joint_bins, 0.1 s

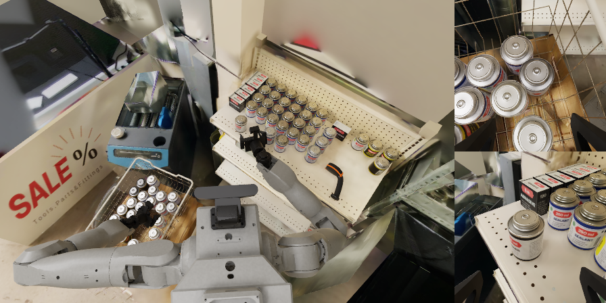R joints -18 -39 30 124 -60 -37 -41, 610 -138 119, 93 19 -32, 20 -98 0, 89. L joints 45 90 -104 -108 56 -9 4, 338 413 -210, 52 -45 -73, -65 -76 0, 68. Camera -104 -5 1197, 50 -1 -87, -6 -100 -2

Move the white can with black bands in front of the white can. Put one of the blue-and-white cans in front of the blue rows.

126 129 129 125 128 127 129 255 127 126 127 131 128 124 128 194
